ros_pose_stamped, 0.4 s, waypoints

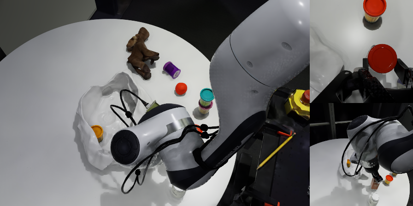R 465 119 110, -18 -39 -90, -93 36 2, 43. Camera 391 425 972, 18 -46 -87, -93 -37 0
pose: {position: {x: 0.4650, y: 0.1190, z: 0.1102}, orientation: {x: 0.552, y: -0.804, z: 0.115, w: 0.189}}
gripper: {position: 0.0427}

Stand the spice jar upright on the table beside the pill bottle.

pose: {position: {x: 0.4661, y: 0.1193, z: 0.1017}, orientation: {x: 0.553, y: -0.804, z: 0.119, w: 0.181}}
gripper: {position: 0.0022}
